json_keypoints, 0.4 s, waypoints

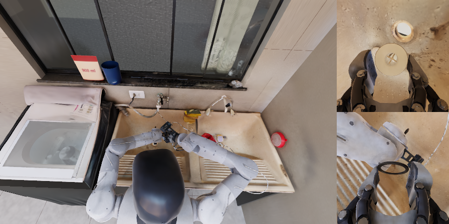R 440 -24 385, 51 62 -60, 77 -64 -1, 49. L 556 72 106, 37 12 -92, -91 -14 -38, 55. Camera -86 -35 1292, 63 -1 -78, 3 -100 3
{"right": {"points": [378.9, -97.9, 457.0, 413.2, -1.7, 385.1, 466.3, -46.0, 384.5]}, "left": {"points": [512.4, 57.8, 216.5, 522.2, 66.5, 91.5, 590.7, 77.0, 120.1]}}

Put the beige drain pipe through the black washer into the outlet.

{"right": {"points": [396.4, -79.2, 412.6, 434.2, 8.6, 334.5, 477.5, -30.2, 333.5]}, "left": {"points": [515.9, 109.1, 244.0, 531.9, 101.0, 121.6, 586.3, 115.4, 142.5]}}
